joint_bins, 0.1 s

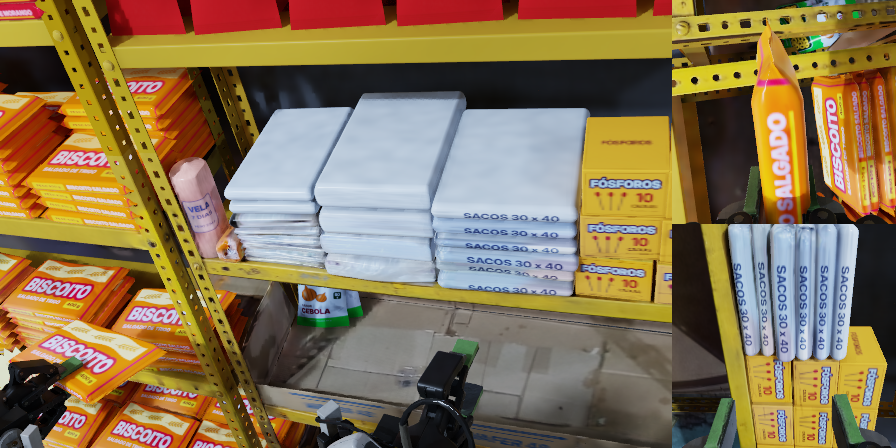R joints 38 -61 40 -168 -59 122 20, 275 -71 381, 98 -19 -10, 10 -1 100, 62. L joints 33 -17 39 -156 -73 107 -128, 336 556 228, 90 -37 -23, -22 8 -97, 24. Camera -251 -203 1042, 72 33 -62, 25 -95 -20

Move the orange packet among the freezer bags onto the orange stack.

130 129 127 128 127 127 128 174 128 129 128 128 127 130 128 0
